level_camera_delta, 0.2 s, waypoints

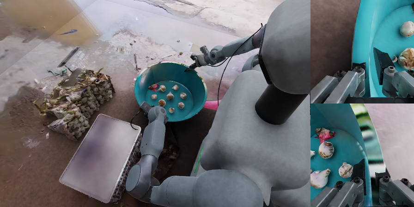R 242 969 897, -57 80 20, 64 28 71, 11. L -55 1006 557, -23 81 54, 63 -30 71, 12. Camera 1145, 0 85 52, 100 0 0

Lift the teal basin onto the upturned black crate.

R500500500500500500489 L498500500499499501488
